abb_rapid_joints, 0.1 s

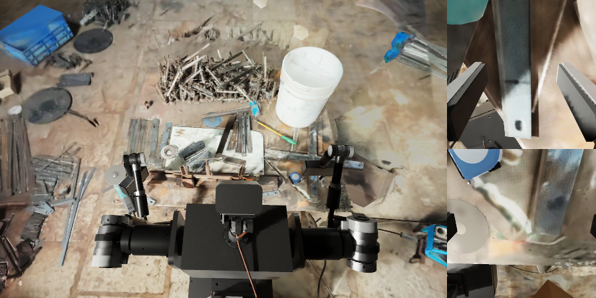R joints 121 -74 -85 -105 15 136 -2, 400 -412 130, 1 0 -100, 1 -100 0, 82. L joints -97 -96 84 -118 15 129 -47, 342 507 54, -12 7 -99, 87 -48 -14, 43. Camera -158 24 1364, 51 2 -86, 2 -100 -1
T_ROB_R: MoveAbsJ [120.6,-74.5,-84.6,-104.5,15.2,135.5,-2.4], vmax, fine, tool0;
T_ROB_R: g_MoveTo 81.7;
T_ROB_L: MoveAbsJ [-96.5,-96.3,84.0,-117.6,14.9,129.1,-47.5], vmax, fine, tool0;
T_ROB_L: g_MoveTo 42.9;

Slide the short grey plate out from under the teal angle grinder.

T_ROB_L: MoveAbsJ [-94.3,-96.7,82.4,-117.9,13.3,125.5,-47.1], vmax, fine, tool0;
T_ROB_L: g_MoveTo 41.7;
